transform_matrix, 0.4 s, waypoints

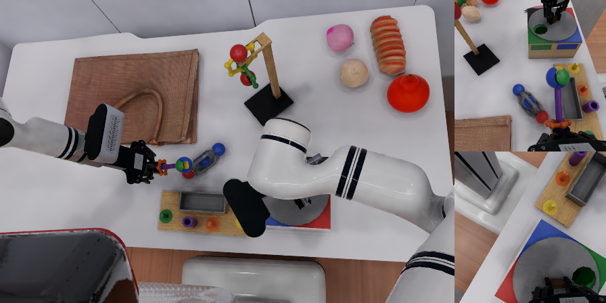R 246 -172 97, 1 0 -100, 84 53 1, 22. L 287 120 127, -1 -43 -90, -100 1 1, 9. Camera 134 -204 831, 25 23 -94, 5 -97 -22
right matrix: -0.535 0.845 0.006 0.246 0.845 0.535 0.001 -0.172 -0.002 0.005 -1.000 0.097; gripper: 0.022
left matrix: -0.006 -1.000 -0.010 0.287 -0.905 0.010 -0.426 0.120 0.426 0.006 -0.905 0.127; gripper: 0.009

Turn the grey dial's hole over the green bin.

right matrix: -0.687 0.726 0.003 0.246 0.726 0.687 0.003 -0.171 0.000 0.004 -1.000 0.097; gripper: 0.038
left matrix: -0.007 -1.000 -0.009 0.287 -0.905 0.010 -0.425 0.120 0.425 0.006 -0.905 0.127; gripper: 0.000
